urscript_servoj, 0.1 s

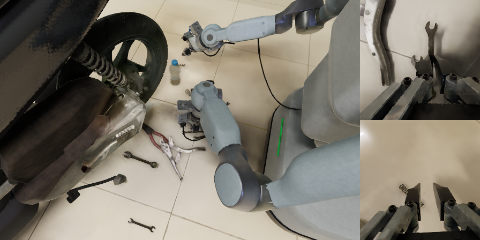R joints -49 60 5 65 66 -23 37, 548 -422 72, 51 -29 -81, -49 -87 0, 19. L joints 32 -77 43 -71 -115 8 -71, 373 2 41, 9 5 -100, 35 -94 -1, 7. Camera 297 408 956, 14 -43 -89, -95 -31 0
servoj([-0.8530, 1.0522, 0.0870, 1.1363, 1.1541, -0.3959, 0.6489]) # right
rq_move(208) # right
servoj([0.5550, -1.3469, 0.7549, -1.2407, -2.0097, 0.1424, -1.2455]) # left
rq_move(237) # left

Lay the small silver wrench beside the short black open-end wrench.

rq_move(207) # right
servoj([0.5546, -1.3274, 0.7474, -1.3189, -2.0191, 0.1264, -1.2918]) # left
rq_move(255) # left
